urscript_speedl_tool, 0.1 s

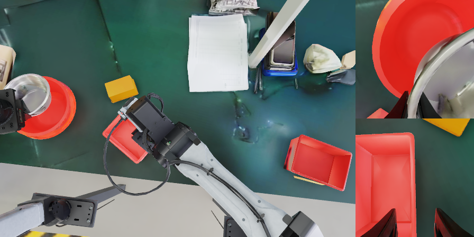R -97 628 112, -42 87 27, 64 6 77, 37. L -418 581 136, -4 99 12, -20 -12 97, 9. Camera 750, 0 98 22, 100 0 0

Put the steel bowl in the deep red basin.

speedl(in_tool([0.000, 0.000, 0.000, 0.00, 0.00, 0.00]), a=5) # right
rq_move(157) # right
speedl(in_tool([0.026, 0.003, 0.006, 0.02, 0.00, -0.08]), a=5) # left
rq_move(255) # left
